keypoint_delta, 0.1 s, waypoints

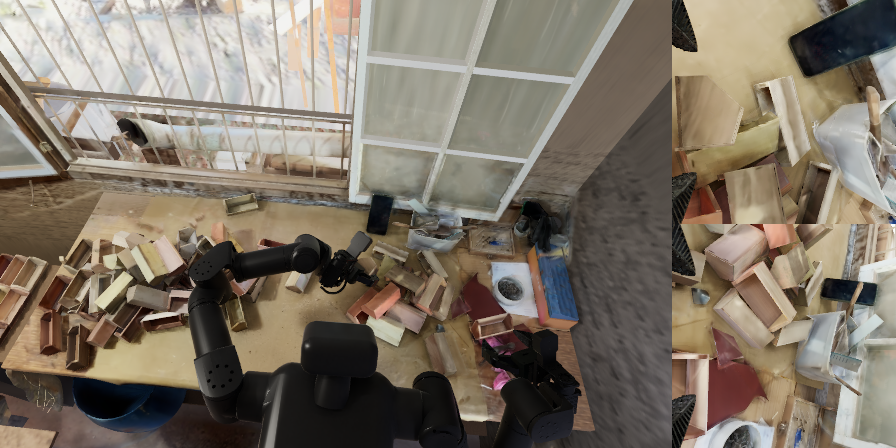R 482 1083 382, -23 59 78, 96 2 27, 95. L 130 1163 633, 44 76 47, 72 1 -69, 95. Camera 1272, 2 82 57, 100 -3 0

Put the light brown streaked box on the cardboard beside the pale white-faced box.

L501504501467501530534503466
